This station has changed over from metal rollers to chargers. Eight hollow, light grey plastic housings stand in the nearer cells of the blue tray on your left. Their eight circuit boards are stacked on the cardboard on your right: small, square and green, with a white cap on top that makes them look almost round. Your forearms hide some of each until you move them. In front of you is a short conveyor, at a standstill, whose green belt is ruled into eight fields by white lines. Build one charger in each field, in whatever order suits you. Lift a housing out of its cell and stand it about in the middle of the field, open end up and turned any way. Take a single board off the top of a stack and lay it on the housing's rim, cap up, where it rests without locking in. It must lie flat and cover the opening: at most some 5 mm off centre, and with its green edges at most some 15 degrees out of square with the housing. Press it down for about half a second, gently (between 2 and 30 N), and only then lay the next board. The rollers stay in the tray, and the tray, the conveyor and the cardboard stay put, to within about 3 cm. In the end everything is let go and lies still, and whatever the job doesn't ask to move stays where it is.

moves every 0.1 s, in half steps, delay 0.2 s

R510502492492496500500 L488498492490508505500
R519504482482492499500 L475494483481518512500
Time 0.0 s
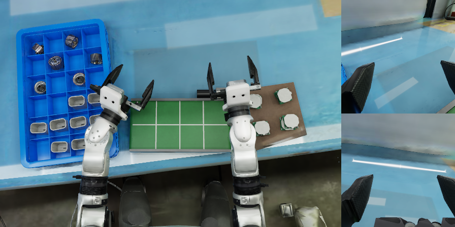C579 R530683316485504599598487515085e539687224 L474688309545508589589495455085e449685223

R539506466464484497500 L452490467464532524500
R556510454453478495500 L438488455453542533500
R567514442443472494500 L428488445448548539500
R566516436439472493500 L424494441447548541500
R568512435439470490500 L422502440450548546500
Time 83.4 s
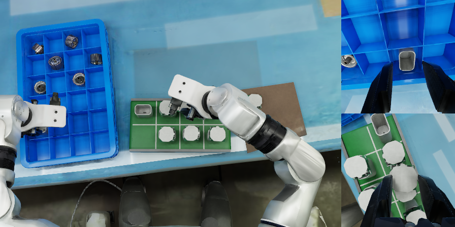C579 R500689290453587512531503595033e551644253 L413696279494600502503503400037e423638235

R453502504504464498500 L480500495
R479498508503484500490 L487498496
R492494509503492500490 L490498496
R499492510503500500504 L490498496
R500492508 L490498496
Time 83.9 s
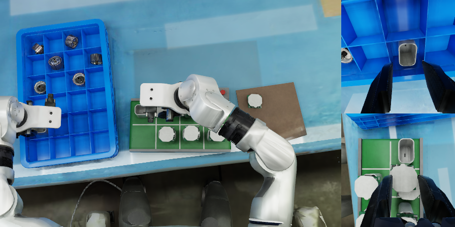C579 R487690288451587497500503600033e540643256 L410697279492600503503503400037e423639236

R499494507503500500490 L490498496
R499492507 L494498497
R499494507503502500504 L496498499
R499496504
R500498503501500501490
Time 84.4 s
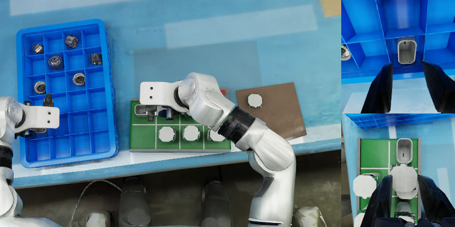C579 R487690289452587497499502600033e540643256 L409697279492600502504503400037e423639235

hold
R499498501500500500504
hold
R500500500500500500490
hold
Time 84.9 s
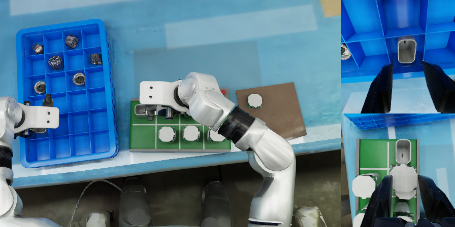C579 R487690289451587498499502600033e539643256 L408696279491600503504503400037e423639235

R501500499500500500504
R492502500 L499510499
R482502502500500500490 L500518497
R465504503 L500528497
R454504506500502500504 L504534501
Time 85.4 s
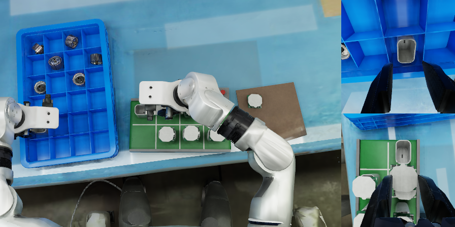C579 R486690289451587497499502600033e537643257 L408698278491600502505503400037e423640236

R455512508 L506534503
R462520509501504499490 L503530503
R479522508 L503520503
R490524505501502499504 L503516503
R500518503 L504508501
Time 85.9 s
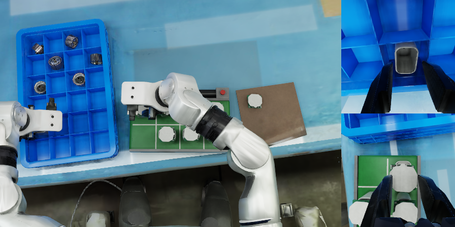C579 R477692289451587498499502600033e530644257 L408704278491600502505503400037e423642236

R501514501500500500490 L504506501
R503508500 L503502500
R501508499500498497504
R501506499 L503502500
R503506500500500497490 L504502501
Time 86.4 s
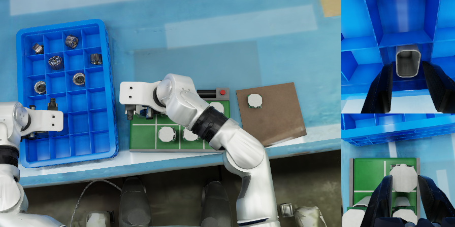C579 R476694290451587499500502600033e528645257 L408705278491600503505503400037e424643237

L503502500
R500500500500500500504
hold
R500502500500500500514 L503502500501498499481
R500504500500500500513 L503502500500498500481
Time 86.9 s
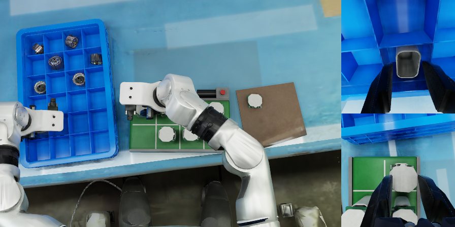C579 R476695290452588499500502600033e528645257 L408705278491600503505503400037e424643237

R500494500500500500509 L501502501500500500489
R501486499 L500502500500500500492
R501484499 L500490500500500500492
R500484497 L500480500500500500492
R497490494499500501467 L500458500
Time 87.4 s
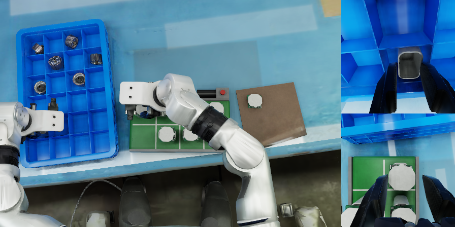C579 R477694291452588500500501600045e528645257 L408705278492600502505503400027e424643237

R497496492499500501468 L497440503
R497504492499500501480 L499428504
R497510494 L502426504
R501514496 L501442501
R501514496 L500458500
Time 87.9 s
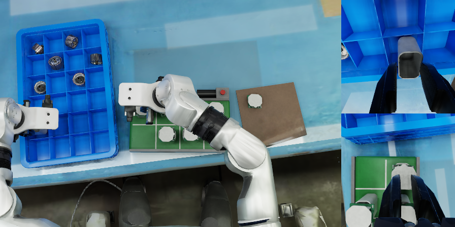C579 R476693290452588499499500600014e529644257 L408695278492600502505502400027e423639235

R501510496 L499478501
R501506496 L499486504
R501506496 L499492504
R501506496 L499492504
R501506496 L499492504
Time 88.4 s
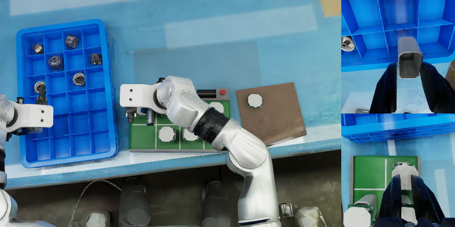C579 R477694290452588500499500600014e529645257 L408689278492600501505502400027e422636234

R501506496 L499492504
R501506496 L499494504
R500506497
R500506497
R500506497
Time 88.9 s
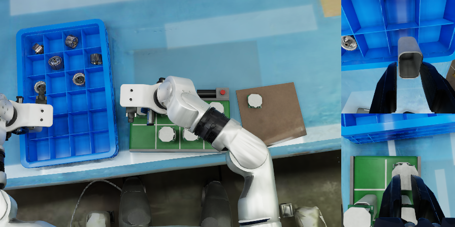C579 R477694289452587500499500600014e530645257 L408688278492600502505503400027e422636234

R500504497
R508482497499504501535 L523500499
R515460498499508501535 L547500496
R548456503499528510523 L593502493500502500490
R574458511504546517505 L624504491
R602470512507562522500 L647504488500504500490
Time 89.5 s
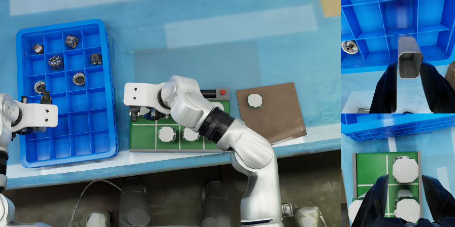C579 R480692289452588501505502600046e534645256 L413688278491600502505503400027e422635233

R602474507510566522500 L652502487
R607474514512568519500 L656502486500504497490
R608470518513568515500 L655502484
R611470520512570508500 L651500483499500499490
R616470522510572504500 L648500483499500501490
